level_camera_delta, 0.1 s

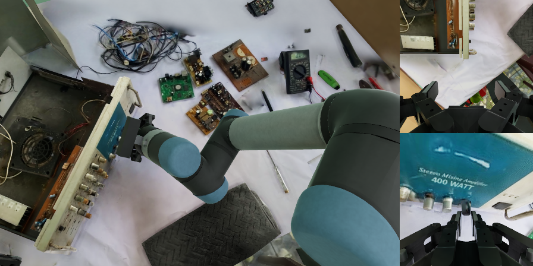R -182 810 330, -51 71 48, 30 -38 88, 14. L -332 537 13, -2 100 -2, 95 1 -32, 85. Camera 853, 0 93 38, 100 0 0

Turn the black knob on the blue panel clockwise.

R502498501479500508486 L500500500
